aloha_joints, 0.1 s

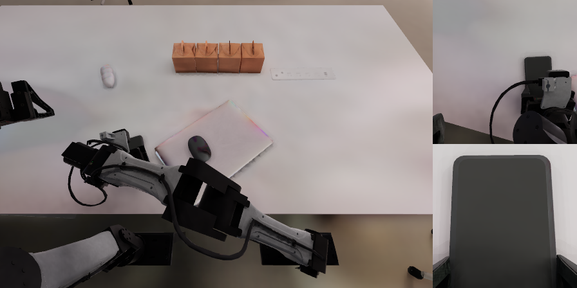R joints 70 150 128 -47 25 44, 271 288 21, 51 17 -85, 34 -94 2, 76. L joints 37 82 100 -84 8 17, 251 388 300, 39 11 -91, 30 -95 1, 98. Camera 59 2 583, 43 0 -90, 0 -100 0
[0.641, 1.440, 1.739, -1.474, 0.140, 0.303, 1.00, 1.214, 2.610, 2.237, -0.824, 0.432, 0.776, 0.78]

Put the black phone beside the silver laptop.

[0.641, 1.440, 1.739, -1.474, 0.140, 0.303, 1.00, 1.219, 2.608, 2.244, -0.811, 0.453, 0.773, 0.72]
